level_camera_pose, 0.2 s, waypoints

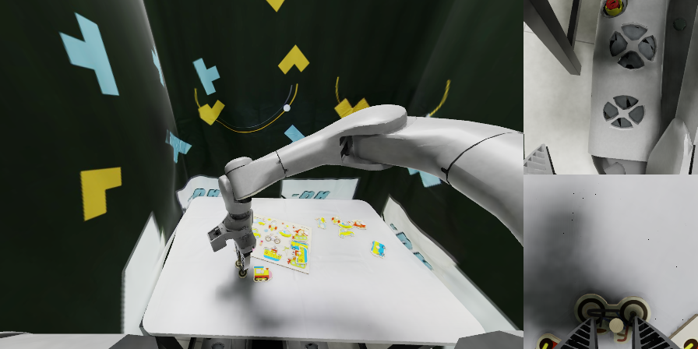R -63 571 342, 0 100 -1, -52 1 86, 30. L -192 749 0, 1 97 24, 99 -4 12, 119. Base. Camera 598, 0 51 86, 100 -1 0
R484643335500600499448501586030 L452687250501597524599496512119 B500500500

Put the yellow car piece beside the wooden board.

R486638336500600499450501586030 L452687250502597525599495513119
